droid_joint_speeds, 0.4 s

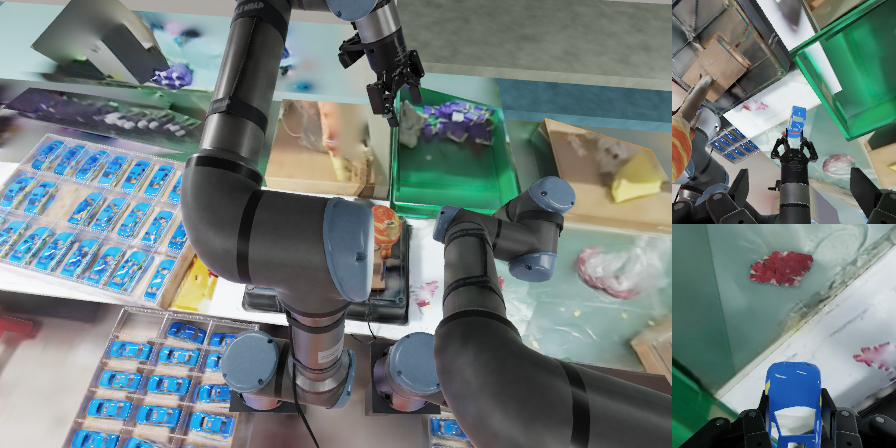R joints -108 -76 -137 -51 101 119, 307 -361 109, 15 15 -98, -68 73 0, 46. L joints -98 -102 -63 -121 64 -57, 453 -147 424, -30 -40 -87, 79 -62 1, 88. Camera -136 -4 966, 51 0 -86, 1 -100 0

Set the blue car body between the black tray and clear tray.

[0.41, 0.08, 0.57, -0.60, -0.04, 0.26, 0.93, 0.00, 0.00, 0.00, 0.00, 0.00, 0.00, 0.00]
